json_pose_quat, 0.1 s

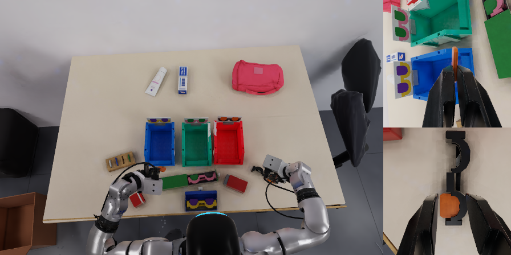R 268 -271 54, 15 31 -94, 89 -46 -1, 27. L 256 157 167, 52 -56 -65, -74 8 -67, 4. Camera 33 38 1035, 41 0 -91, 0 -100 0
{"right": {"position": [0.268, -0.271, 0.054], "rotation": [0.095, -0.841, -0.512, -0.145], "gripper": 0.027}, "left": {"position": [0.256, 0.157, 0.167], "rotation": [0.050, -0.535, 0.733, -0.417], "gripper": 0.004}}

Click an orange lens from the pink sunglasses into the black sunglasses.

{"right": {"position": [0.271, -0.267, 0.043], "rotation": [0.097, -0.841, -0.511, -0.150], "gripper": 0.017}, "left": {"rotation": [0.049, -0.535, 0.733, -0.417], "gripper": 0.000}}
